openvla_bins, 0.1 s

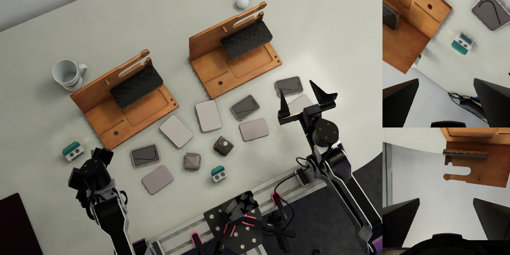R 309 -115 1290, -28 -89 37, -95 31 3, 89. L -279 103 1198, -44 -35 83, -39 90 18, 77. Camera 1407, 0 -25 -97

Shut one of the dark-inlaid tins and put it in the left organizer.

128 128 128 128 128 128 255 126 134 134 119 147 110 220
